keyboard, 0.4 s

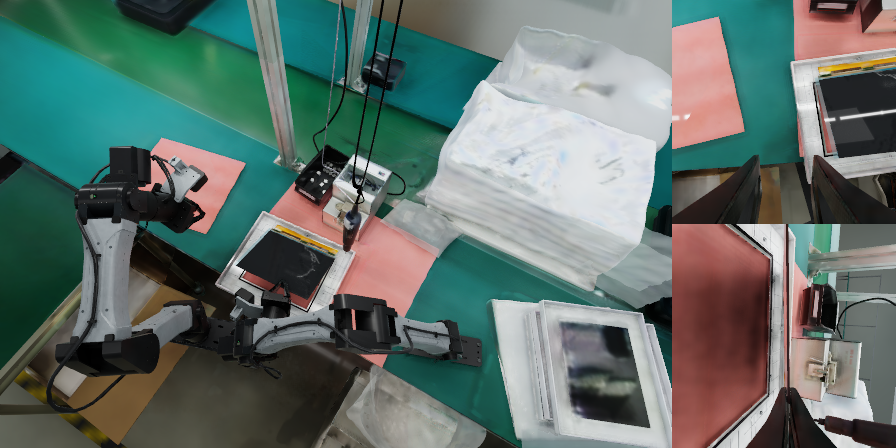R -123 885 279, 9 38 92, 12 -92 37, 2. L -309 713 397, 27 87 42, 83 1 -55, 34. Camera 974, 2 89 46, 100 -2 0

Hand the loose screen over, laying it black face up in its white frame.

R> f11 x2
